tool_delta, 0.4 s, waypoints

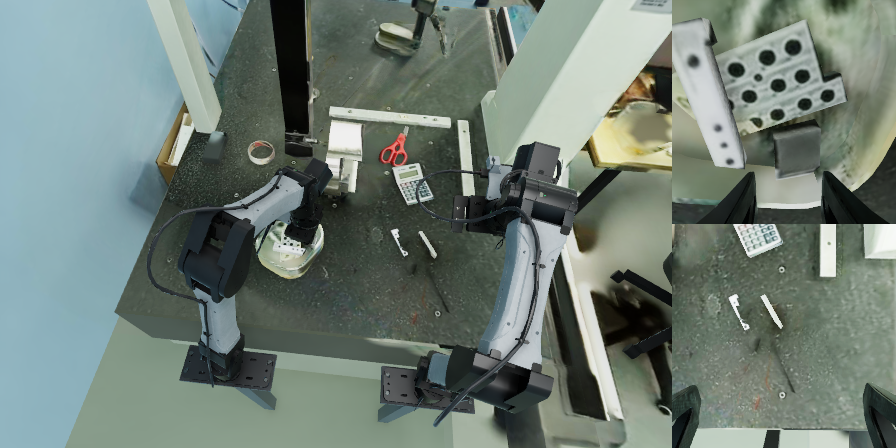R 302 627 397, 2 89 46, 100 2 -9, 98. L -55 856 489, 4 100 8, 32 -9 94, 39. Camera 932, 2 85 52, 100 -2 0

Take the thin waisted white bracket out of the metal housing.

R500500500 L531459470491495485499
